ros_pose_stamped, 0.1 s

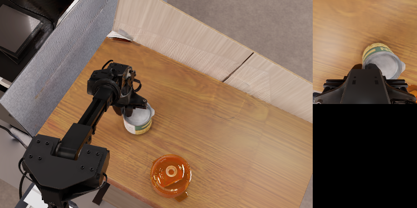R 317 99 62, 0 0 -100, 34 -94 0, 8. Camera 30 -145 870, 37 21 -90, 49 -87 0
pose: {position: {x: 0.3168, y: 0.0987, z: 0.0621}, orientation: {x: 0.985, y: 0.174, z: -0.002, w: 0.000}}
gripper: {position: 0.0084}

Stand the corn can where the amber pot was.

pose: {position: {x: 0.3175, y: 0.0991, z: 0.0632}, orientation: {x: 0.984, y: 0.178, z: -0.003, w: 0.002}}
gripper: {position: 0.0220}
